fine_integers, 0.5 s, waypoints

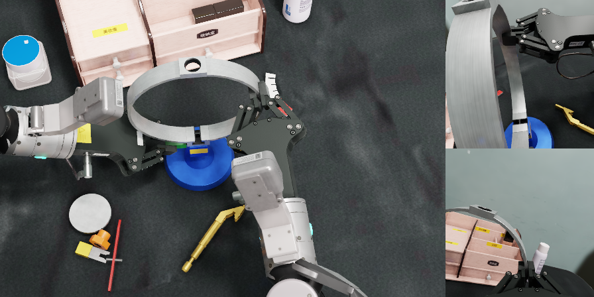R 499 -42 179, 99 -4 16, -9 -94 33, 4. L 512 72 58, 3 -85 -53, -97 9 -21, 11. Camera 95 78 860, 44 -8 -89, -19 -98 0
49891,-4197,17910,18504,2787,21613,431,51218,7201,5778,14645,-18142,10368,1122

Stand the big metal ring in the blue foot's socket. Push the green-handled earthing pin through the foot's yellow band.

49847,-4184,17928,18499,2773,21610,1658,51218,6748,5727,14615,-18116,10386,2366
